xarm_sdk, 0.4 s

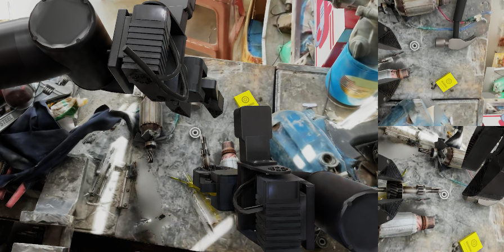R 307 0 102, 32 34 -89, 28 -93 -25, 29. L 412 35 160, 12 -27 -95, 2 -96 28, 46. Camera 155 12 725, 36 7 -93, 18 -98 0
right.set_servo_cartesian([307.0, 0.0, 102.0, -164.4, -23.2, 10.7])
right.set_gripper_position(241)
left.set_servo_cartesian([411.7, 35.4, 159.6, 163.7, -6.2, 3.1])
left.set_gripper_position(378)

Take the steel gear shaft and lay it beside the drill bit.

right.set_servo_cartesian([336.2, -8.3, 115.0, -162.3, -23.1, -2.7])
right.set_gripper_position(0)
left.set_servo_cartesian([400.7, 21.2, 161.8, 163.6, -6.2, 2.7])
left.set_gripper_position(377)
